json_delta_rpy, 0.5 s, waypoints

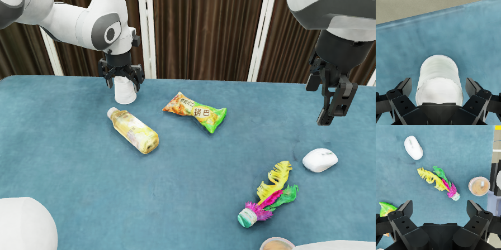R 332 -246 323, 2 -1 -100, -100 -1 -2, 85. L 685 223 43, 0 0 -100, -17 -99 0, 85. Camera -99 -26 695, 69 3 -72, 6 -100 2

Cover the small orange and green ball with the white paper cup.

{"left": {"position": {"x": 0.5, "y": -1.2, "z": 45.7}, "rotation": {"roll": -0.1, "pitch": 0.1, "yaw": 0.1}}}
